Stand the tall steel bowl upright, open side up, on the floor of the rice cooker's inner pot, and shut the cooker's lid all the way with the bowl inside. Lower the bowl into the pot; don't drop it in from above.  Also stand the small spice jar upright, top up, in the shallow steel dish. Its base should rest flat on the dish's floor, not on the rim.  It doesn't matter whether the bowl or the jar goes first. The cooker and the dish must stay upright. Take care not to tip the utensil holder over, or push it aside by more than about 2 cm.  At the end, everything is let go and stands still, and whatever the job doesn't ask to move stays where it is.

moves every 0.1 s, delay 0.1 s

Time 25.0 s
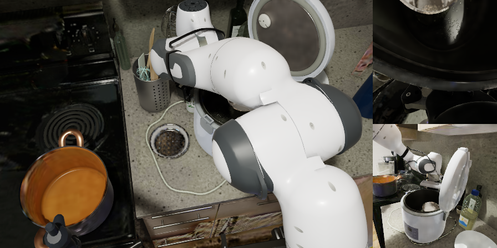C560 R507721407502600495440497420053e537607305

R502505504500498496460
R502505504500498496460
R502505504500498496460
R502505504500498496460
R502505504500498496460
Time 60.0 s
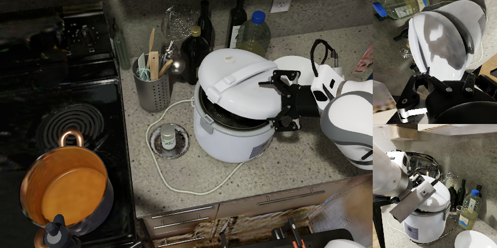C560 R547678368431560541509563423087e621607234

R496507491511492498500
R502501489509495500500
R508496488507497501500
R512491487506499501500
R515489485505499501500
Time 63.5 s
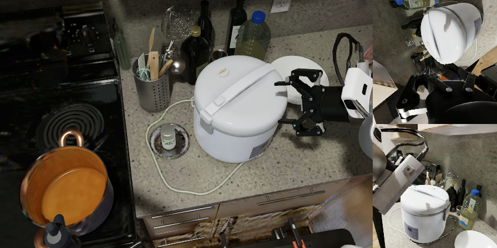C560 R553661358429557541515570430087e620616214

hold
hold
hold
hold
hold
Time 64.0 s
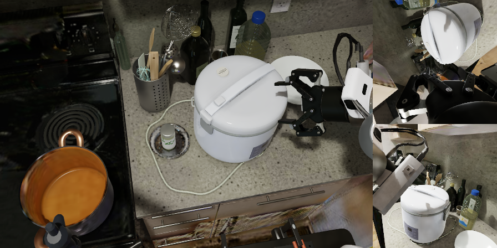C560 R553661358429557541515570430087e620616214

done
